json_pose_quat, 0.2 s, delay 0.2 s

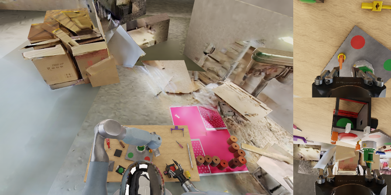R 337 -214 494, 85 44 -28, -48 87 -7, 60. L 456 -64 476, 25 4 -97, -33 94 -4, 31. Camera -59 1 1676, 68 -3 -74, -1 -100 2
{"right": {"position": [0.337, -0.214, 0.494], "rotation": [0.588, -0.218, 0.769, 0.122], "gripper": 0.060}, "left": {"position": [0.456, -0.064, 0.476], "rotation": [0.129, -0.168, 0.977, 0.000], "gripper": 0.031}}

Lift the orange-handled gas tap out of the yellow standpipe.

{"right": {"gripper": 0.061}, "left": {"position": [0.459, -0.077, 0.474], "rotation": [0.127, -0.145, 0.981, 0.012], "gripper": 0.030}}
